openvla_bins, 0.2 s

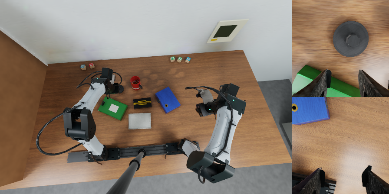R 318 65 700, -5 14 99, 96 -27 9, 57. L -224 -47 878, 4 9 99, 99 -10 -3, 42. Camera 896, -1 -34 -94

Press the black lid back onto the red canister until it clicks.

128 128 128 128 128 128 139 134 123 129 132 130 143 110
